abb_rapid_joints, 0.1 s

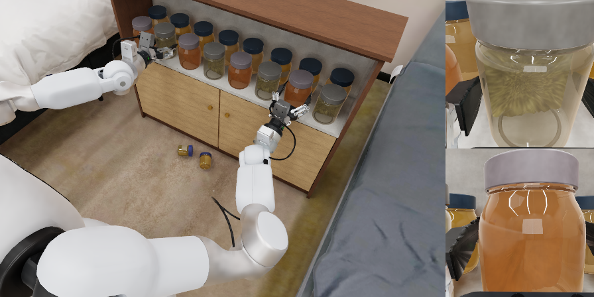R joints -12 60 -41 55 50 40 35, 805 -261 512, 93 -5 35, -6 -100 0, 87. L joints 14 -50 26 -77 -63 3 -33, 800 284 488, 99 7 -15, 7 -100 0, 80. Camera 6 -415 1171, 53 29 -80, 51 -86 3
T_ROB_R: MoveAbsJ [-11.8,59.7,-40.9,55.3,49.7,39.9,34.9], vmax, fine, tool0;
T_ROB_R: g_MoveTo 86.7;
T_ROB_L: MoveAbsJ [13.9,-50.3,25.7,-77.3,-62.6,3.1,-32.9], vmax, fine, tool0;
T_ROB_L: g_MoveTo 80.0;

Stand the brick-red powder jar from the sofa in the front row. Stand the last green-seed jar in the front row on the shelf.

T_ROB_R: MoveAbsJ [-12.6,60.7,-40.2,54.0,49.6,40.3,34.3], vmax, fine, tool0;
T_ROB_R: g_MoveTo 65.5;
T_ROB_L: MoveAbsJ [14.0,-50.7,26.0,-76.4,-62.1,2.3,-32.7], vmax, fine, tool0;
T_ROB_L: g_MoveTo 65.5;
